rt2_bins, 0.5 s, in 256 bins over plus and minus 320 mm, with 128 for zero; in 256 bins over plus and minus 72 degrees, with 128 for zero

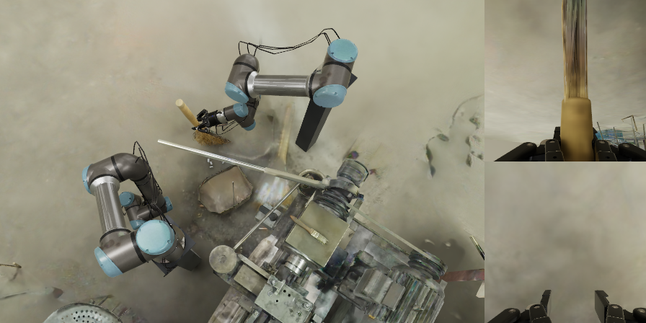R -344 -442 147, 12 20 -97, -65 76 7, 52. L -459 26 344, -57 -65 -50, 77 -64 -4, 31. Camera 335 -424 2389, -21 22 -95, 72 69 0

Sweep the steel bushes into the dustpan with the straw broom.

0 128 128 128 128 128 128 102 106 158 130 131 133 128 255
